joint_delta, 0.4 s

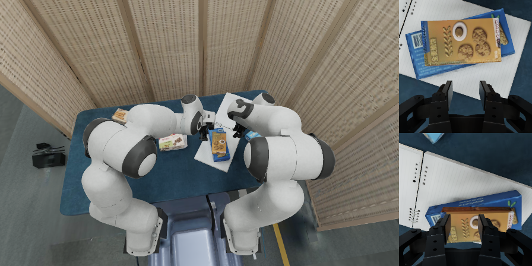R joints 12 0 -16 -144 27 141 25, 458 -245 143, 2 28 -96, -100 10 1, 36. L joints -15 11 -18 -133 -21 149 36, 440 -75 138, -3 -27 -96, -99 11 0, 35. Camera -118 -22 1135, 50 -1 -87, -1 -100 1

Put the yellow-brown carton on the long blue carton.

R500496500496500502499499 L500500499502500498500501
